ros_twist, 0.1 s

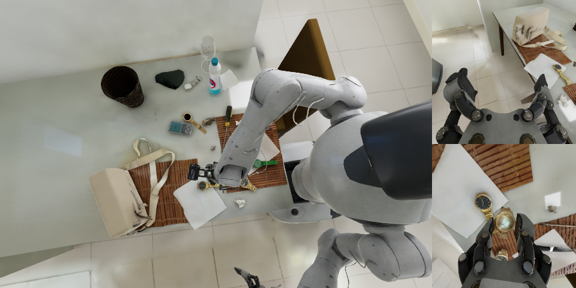R 485 -78 79, 35 -10 -93, -27 -96 0, 43. L 456 339 248, 93 -26 -27, -27 -96 -1, 121. Camera 459 14 1021, -2 -24 -97, -99 13 -1

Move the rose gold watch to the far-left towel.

right_twist: {linear: {x: 0.228, y: 0.175, z: 0.007}, angular: {x: 0.04, y: -0.04, z: 0.50}}
right_gripper: {position: 0.023}
left_twist: {linear: {x: 0.000, y: 0.000, z: 0.000}, angular: {x: 0.00, y: 0.00, z: 0.00}}
left_gripper: {position: 0.121}
